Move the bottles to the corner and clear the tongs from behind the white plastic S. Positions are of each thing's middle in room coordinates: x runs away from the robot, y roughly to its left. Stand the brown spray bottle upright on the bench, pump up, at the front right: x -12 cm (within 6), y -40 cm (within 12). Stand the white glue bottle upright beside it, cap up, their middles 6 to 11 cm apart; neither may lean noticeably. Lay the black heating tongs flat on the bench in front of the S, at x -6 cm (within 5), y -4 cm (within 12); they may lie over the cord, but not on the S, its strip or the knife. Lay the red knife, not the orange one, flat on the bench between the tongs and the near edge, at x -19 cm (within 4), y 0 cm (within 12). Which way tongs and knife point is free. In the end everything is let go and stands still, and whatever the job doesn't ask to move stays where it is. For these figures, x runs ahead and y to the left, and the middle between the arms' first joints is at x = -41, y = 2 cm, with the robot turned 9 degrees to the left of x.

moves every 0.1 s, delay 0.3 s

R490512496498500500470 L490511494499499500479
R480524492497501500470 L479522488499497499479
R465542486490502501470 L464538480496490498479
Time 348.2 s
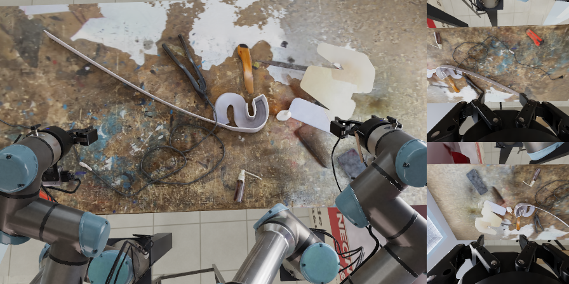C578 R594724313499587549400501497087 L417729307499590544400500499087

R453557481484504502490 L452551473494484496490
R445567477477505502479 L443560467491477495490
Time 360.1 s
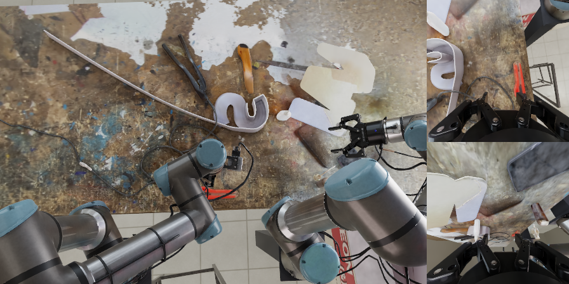C578 R602800315419558497502498400070 L504803294500600500484500401074

R458511547501522495500 L478494609500531500500
R464520536501517496500 L478494609500531500500
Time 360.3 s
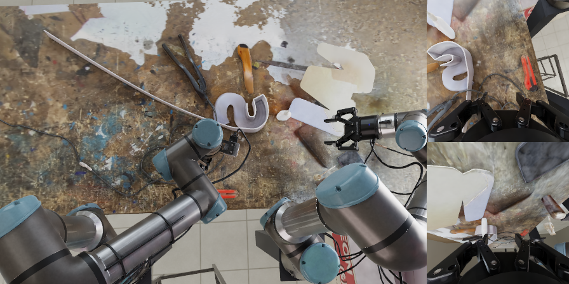C578 R597799322420560505492498400070 L502802307500600500471500404074

R469525525501512498500 L478494609499532500500
R479520515500507499500 L478494609499532500500
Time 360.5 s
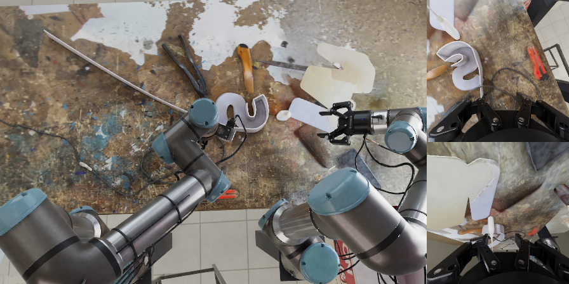C578 R592799328423562512483499401070 L499801320500600500459500409074

R486515508500504500500 L478494609499532500500
R492509504 L478495609500532500500
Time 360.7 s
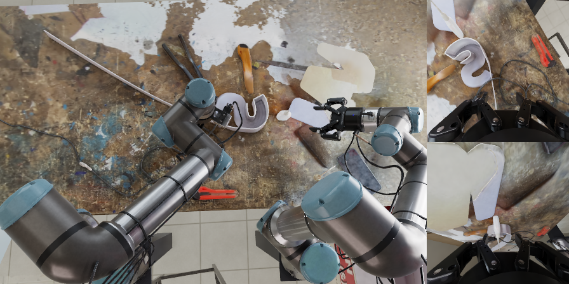C578 R588801333425564519475499403070 L497800333500600500448500415074

R496505502 L478496609500531500500
R498502501 L481509598500527500500
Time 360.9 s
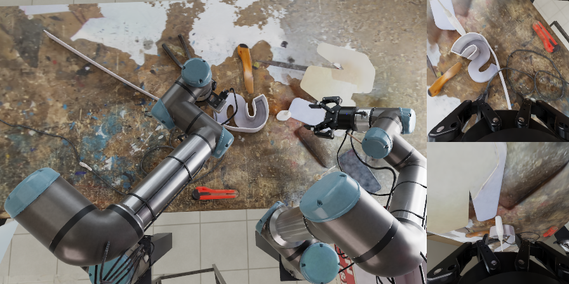C578 R585804335426564522472500404070 L495799346500600500437500423074

L482522587500523500500
L487531562500516500500
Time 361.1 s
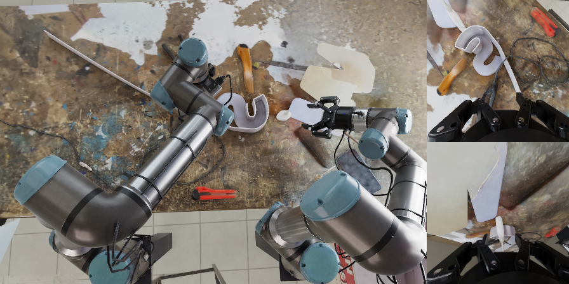C578 R584805336427564522471500404070 L492799359500600500427500432074

L491536541500510500500
L495529523500506500500
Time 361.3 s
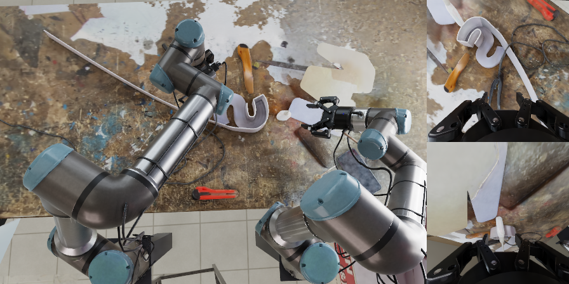C578 R584805336427564522471500404070 L490799371500600500419500441074

L497520512
L499511506
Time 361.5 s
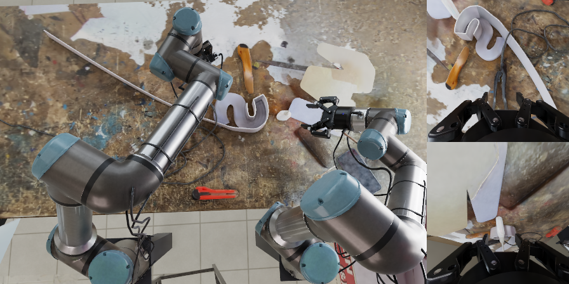C578 R584805336427564523470500404070 L488802380500600500415500448074

L499506503
L499503501
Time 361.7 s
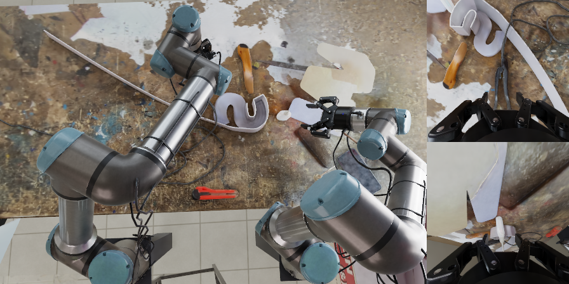C578 R584805336427564523470500405070 L488806383500600500414500450074

L500501501
hold
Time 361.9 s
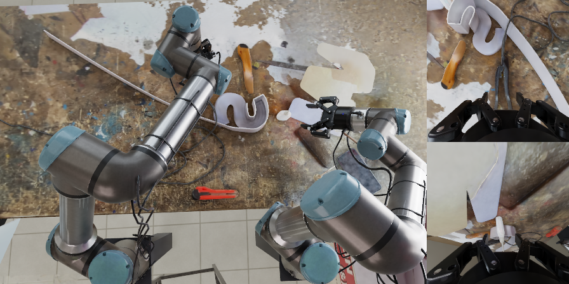C578 R583805336427564523470500405070 L488808384500600500413500451074

hold
hold
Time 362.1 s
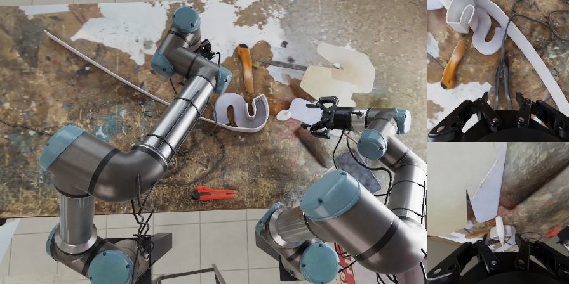C578 R583805336426564523470499405070 L488808384500600500413500451074

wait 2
R492507503 L499511498
R484514505 L498522496
R475522508 L497533495
R468527509 L497542494
R466529510 L498545495
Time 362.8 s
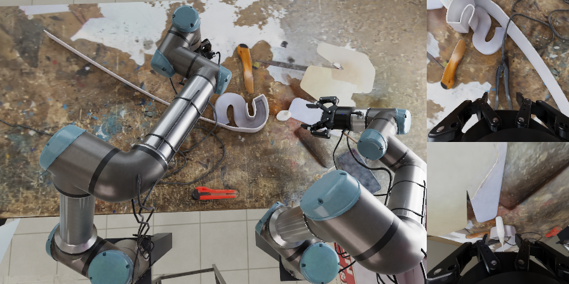C578 R583806336427564523470500404070 L488809385500600500413500451074

R465530510 L498547496
R469526509 L499541497
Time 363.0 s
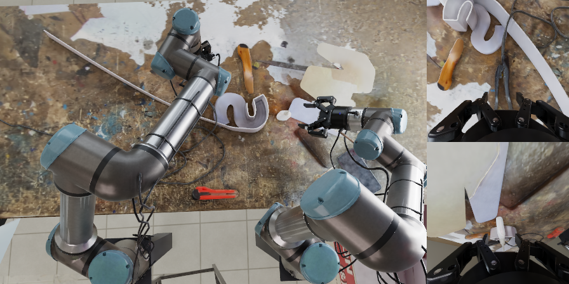C578 R581808337427564523470500404070 L487812384500600500413500451074

R473523507 L499534498
R480517505 L499525499
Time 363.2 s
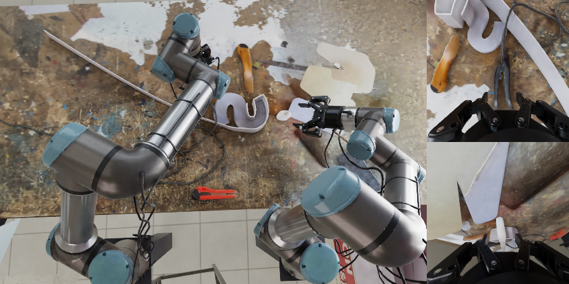C578 R577811339427564523470500404070 L487818384500600500413500451074

R485513503 L500518499
R490508501500500500460 L500512499500499500460
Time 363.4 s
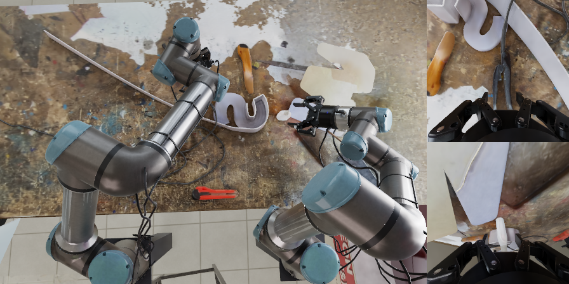C578 R573814340427564523470500404070 L487823383500600500413500451074

R494505500500500500460 L500507499500499500460
R496502500500500500460 L500504499500500500460
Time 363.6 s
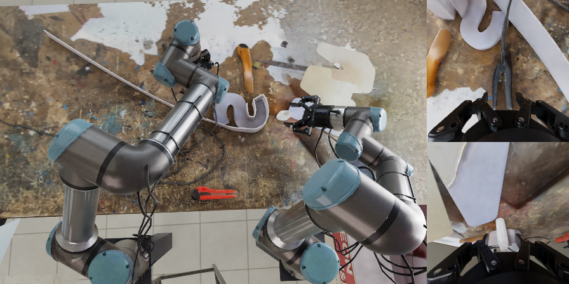C578 R571816341427564523470500404070 L487826383500600500413500451074

R497501500 L500502499
R498500499499500501460 L500501499500500500460
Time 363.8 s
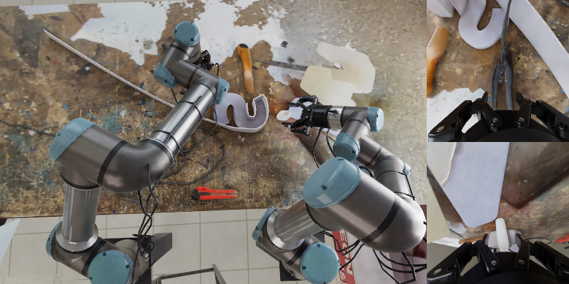C578 R570817341427564523470500404070 L487827383500600500413500451074

R498500499499500501460 L500500499499500501460
R499490499499500501470 L499489499499500501462
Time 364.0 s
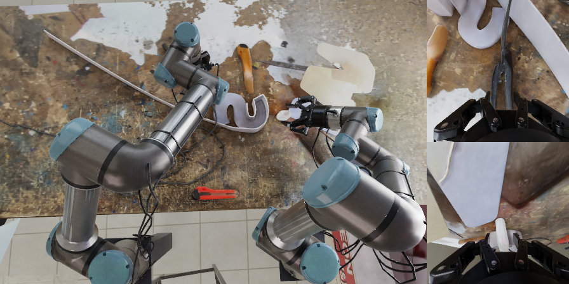C578 R569818341427564523470501404053 L487828383500600500413500451055

R500479499500500500470 L499477499499500501462
R505471493500500500471 L500461499500500500462
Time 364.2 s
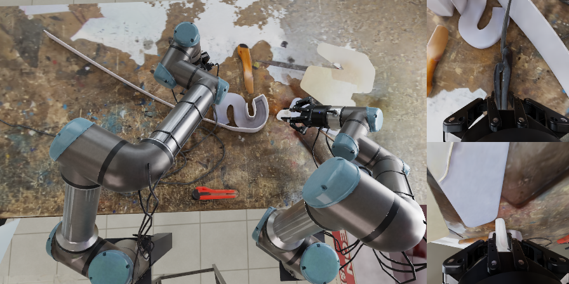C578 R569818341427564523470500404030 L487828383500600501413501451039

R510466487500500500472 L501446500
R515471480500500500472 L505440493
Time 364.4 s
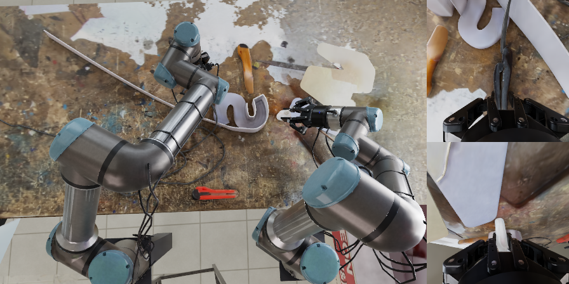C578 R569817341427564522470500404029 L487828383500600500413500451039

R518477476 L509440486
R514486480 L513451478
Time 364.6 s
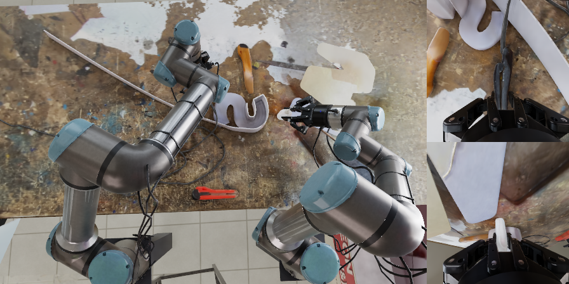C578 R569814340427564523470500404028 L486824383499600499413499451039

R509492485 L515463473
R505497491 L512477477
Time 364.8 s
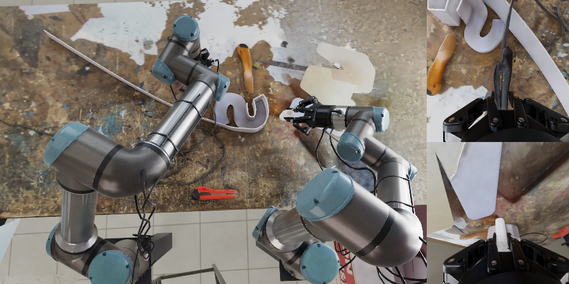C578 R571810338427564523470500404028 L487818382500600499413499451039

R502499495 L508486483
R501500497 L505492490
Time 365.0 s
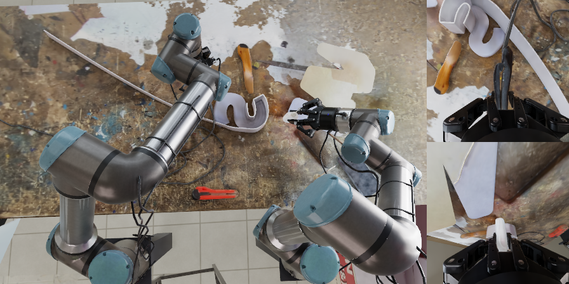C578 R573808336427564523470500404028 L488811380500600500413500451039

L503495495
L502496498
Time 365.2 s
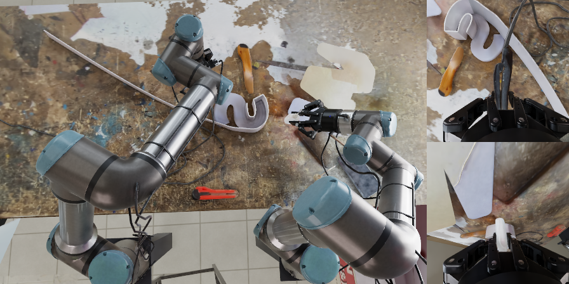C578 R574807335427564523470500404028 L490808377500600500413500451039

L501497499
L501497499
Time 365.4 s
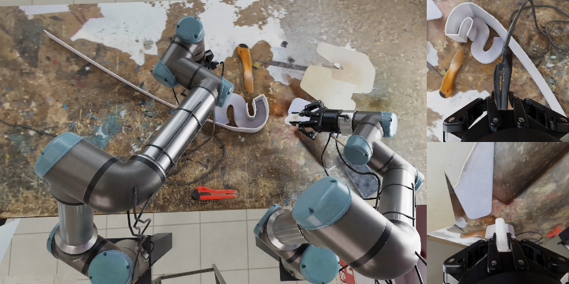C578 R574807334427564523470500404028 L490808376500600500413500451039

hold
hold
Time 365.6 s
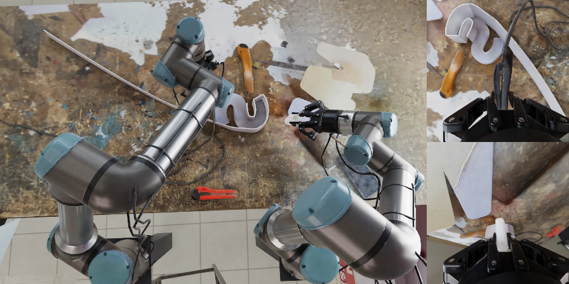C578 R574807334427564523470500404028 L491807375500600500413500451039

hold
hold
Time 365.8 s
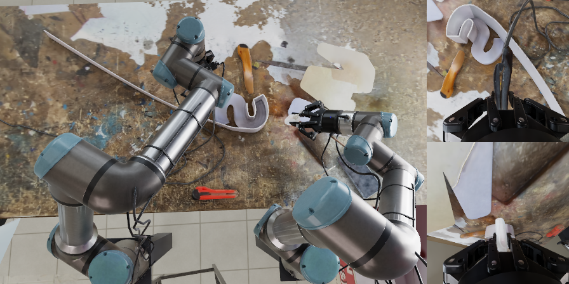C578 R574807334427564523470500404028 L491807375500600500413500451039

hold
hold
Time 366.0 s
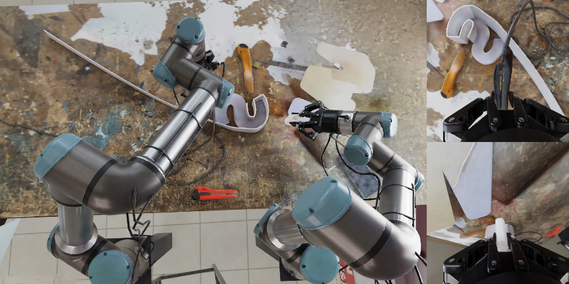C578 R574807334427564523470500404028 L491807375500600500413500451039

R511500492 L507501486500505500490
R523500484500498500490 L514501472500510500490
R536500474500496500490 L522500457500524500490
R545499467501494500490 L528499447500536500490
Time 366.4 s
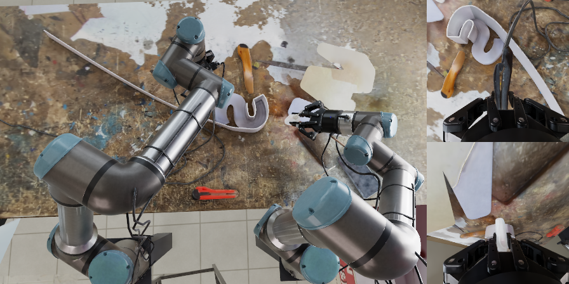C578 R574807334427564523470500404028 L491806375500600500413500451039

R551499464501493500490 L531499441500546500490
R554498461501492500490 L532499438500552500490
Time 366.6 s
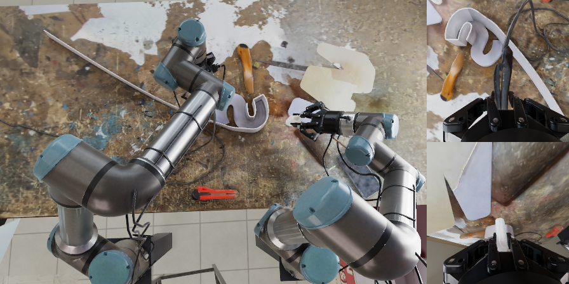C578 R576807332427564522471500404028 L492807372500600500411500454039

R555498460501491500490 L533499436500556500490
R556499459501491500490 L533499436500557500490
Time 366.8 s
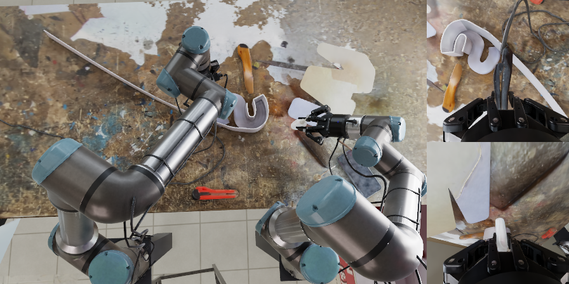C578 R581807329426564521473500404028 L495807366500600500406500466039

R556499459501490500490 L533499436500558500490
R556499459501490500490 L533499436500558500490
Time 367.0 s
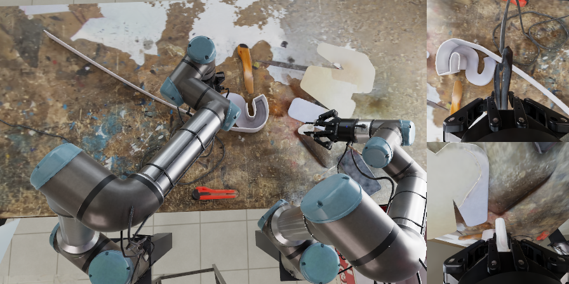C578 R588807324426564519476500403028 L499807359500600500401500486039

R556499459501490500490 L533500435500558500490
R556499459501490500490 L533500435500558500490
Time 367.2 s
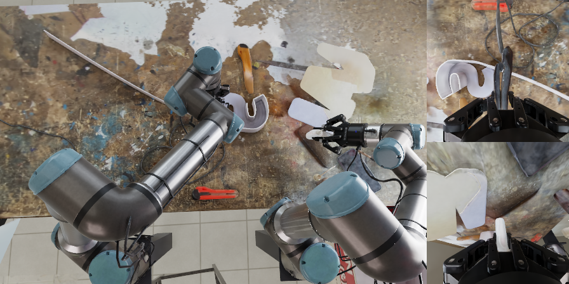C578 R594807320425564516480501402028 L503806351500600500400500510039

R555499457501491501490 L533500435500558500490
R554500455501491501490 L533499436500559500490
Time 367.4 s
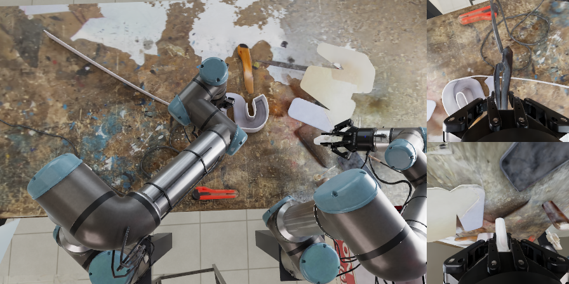C578 R601807315425564513484501401028 L507806343500600500406500534039

R548500451501491501490 L533499436500559499490
R543500447501491500490 L533499436500559499490
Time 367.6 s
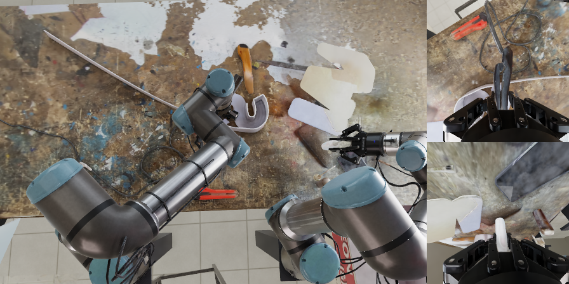C578 R608807310424564510488501401028 L511806335500600500417500555039

R531499441501490500490 L533501434500558499490
R520499437501490500490 L534502433500558500490
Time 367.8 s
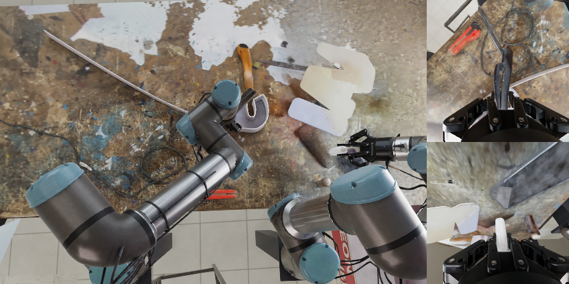C578 R614807305424564508492502400028 L515806328499600500432500574039

R506503435501491500490 L532523438500547500490
R496506434501492500490 L529543443501536500490
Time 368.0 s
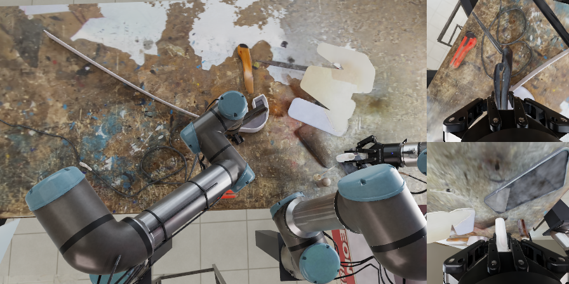C578 R620807299423564505495502400028 L519806320500600500452500588039

R491517444501495500490 L521555459501523500490
R490527453500497500490 L513561473500513500490
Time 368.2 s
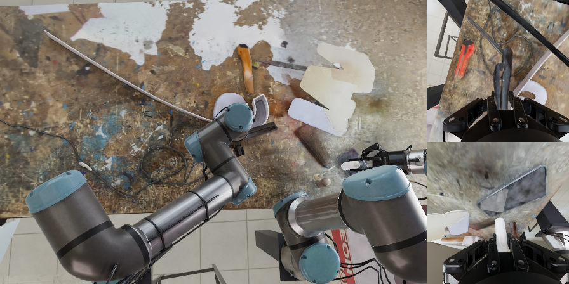C578 R623807291423564502499503400028 L523806312500600499475500597039

R492529469 L507553485500507500490
R495528480 L503543492500503500490
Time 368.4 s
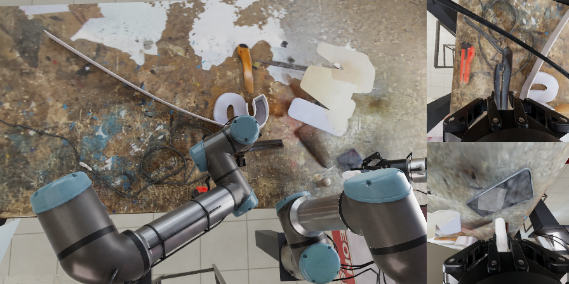C578 R623808283423564500503503400028 L527810305500600500491500600039

R497522489 L501530496
R498517494 L500521498
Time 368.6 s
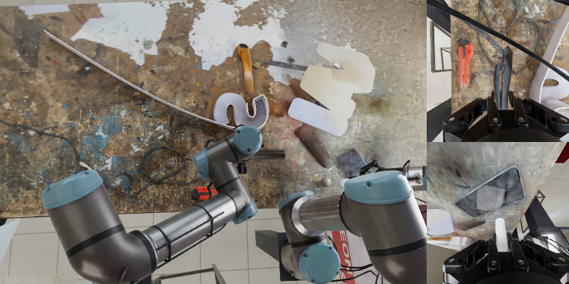C578 R621810277423564499504503400028 L529817301500600500498500600039

R499511497500500501540 L500514499500501500536
R499507498500500501540 L500509500500501500536
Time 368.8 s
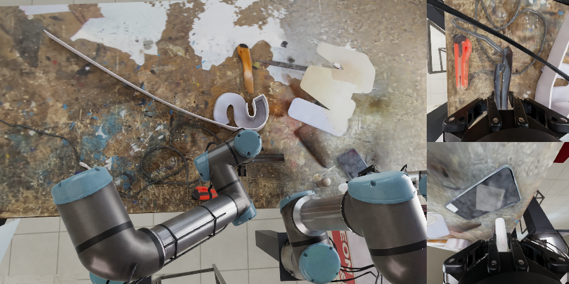C578 R621814275423564498505503400028 L529823300500600500500500600039

R499504499500500501540 L500506500500500500536
R499502499500500500540 L500504500500500500536
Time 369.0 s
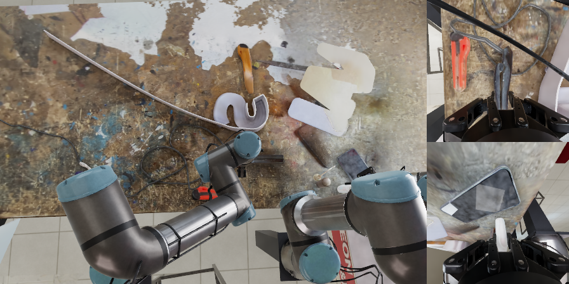C578 R620816274423564498505503400028 L529825300500600500500500600039

R508493500500500500540 L500491500500500500533
R517485500500500500523 L500479500500500500515
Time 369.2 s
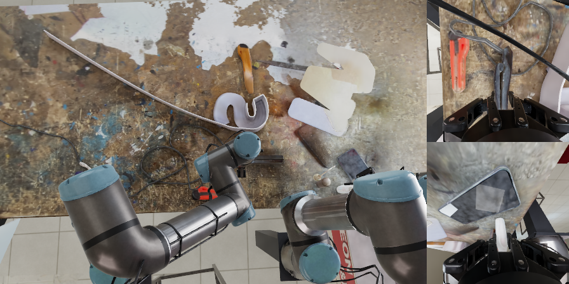C578 R620817274423564498505503400029 L529826300500600500500500600040

R527477500500500500507 L500465500
R535471500 L501454501
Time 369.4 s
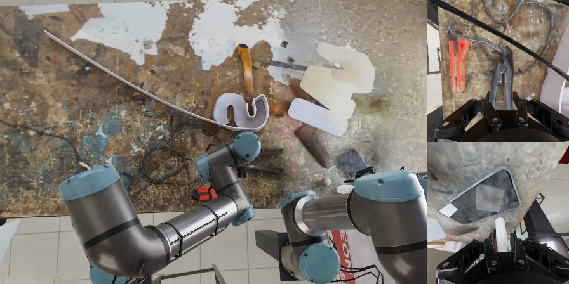C578 R620817274423564498505503400055 L529827300500600500500500600066

R540467500 L501448500
R542465501 L501445500
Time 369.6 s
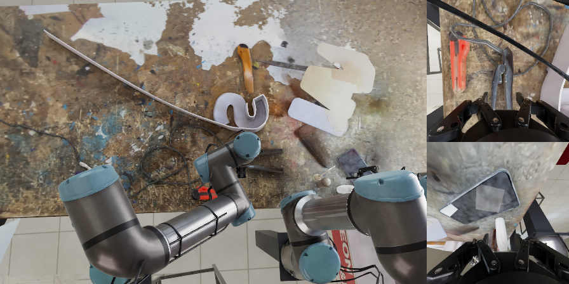C578 R621817274423564498505503400068 L529826299500600500500500600075

R540467501 L500448500
R536469501 L500451500
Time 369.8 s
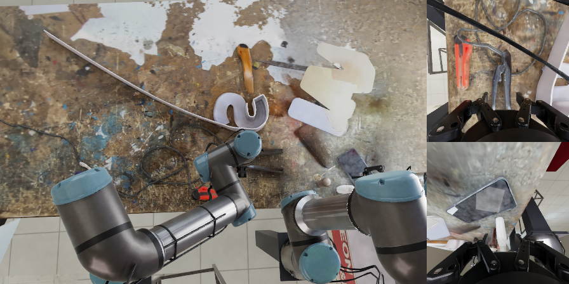C578 R626813274423564498505503400069 L529820299500600500500500600074

R526477500 L500464500
R517485500 L500476500
